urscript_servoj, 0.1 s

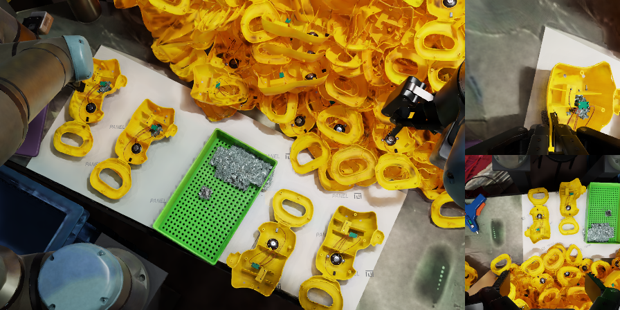R joints 91 -104 87 -73 -90 1, 371 -105 425, -1 0 -100, 0 100 0, 87. L joints 128 -77 126 -137 -110 200, 319 542 31, 18 -31 -93, 30 -89 35, 4. Camera 73 5 998, 27 16 -95, 50 -86 0
servoj([1.5798, -1.8170, 1.5192, -1.2780, -1.5763, 0.0185]) # right
rq_move(2) # right
servoj([2.2376, -1.3464, 2.2018, -2.3842, -1.9273, 3.4908]) # left
rq_move(243) # left

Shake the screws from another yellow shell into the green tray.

rq_move(1) # right
servoj([2.2080, -1.4389, 2.1966, -2.3080, -1.8888, 3.4564]) # left
rq_move(255) # left
